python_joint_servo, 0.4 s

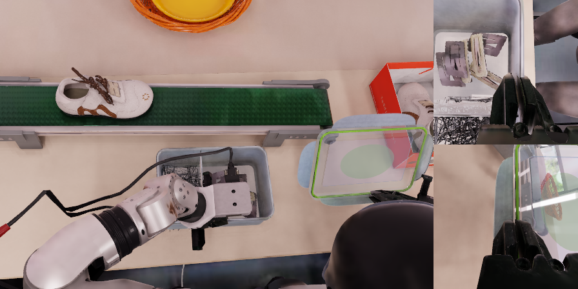R joints 2 -53 -4 24 -10 -69 39, 227 -190 110, 49 76 -42, 63 2 78, 2. L joints -45 78 -55 -33 -39 33 -40, 192 83 93, 1 -57 -82, -100 -4 1, 2. Camera -3 195 852, 40 -13 -91, -4 -99 12
right.servo_j([0.038, -0.930, -0.063, 0.410, -0.168, -1.203, 0.674])
right.gripper.move(0.002)
left.servo_j([-0.777, 1.368, -0.966, -0.568, -0.675, 0.583, -0.692])
left.gripper.move(0.002)

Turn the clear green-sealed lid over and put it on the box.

right.servo_j([-0.191, -0.446, -0.632, 0.442, -1.207, -1.611, 0.140])
right.gripper.move(0.000)
left.servo_j([-0.763, 1.299, -0.999, -0.604, -0.656, 0.641, -0.620])
left.gripper.move(0.000)
